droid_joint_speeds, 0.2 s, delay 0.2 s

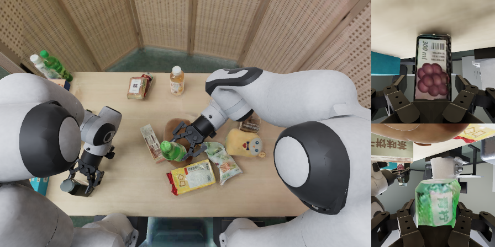R joints -11 22 21 -133 50 92 -20, 294 17 180, -67 71 -20, -73 -69 -1, 58. L joints -2 21 10 -149 30 107 -36, 167 397 76, -82 41 -40, -45 -90 0, 77. Camera 122 -16 900, 36 1 -93, 3 -100 1

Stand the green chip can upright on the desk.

[0.00, 0.00, 0.00, 0.00, 0.00, 0.00, 0.00, 0.79, -0.07, -0.09, -0.25, 0.44, -0.28, -0.55, 0.06, 0.09]
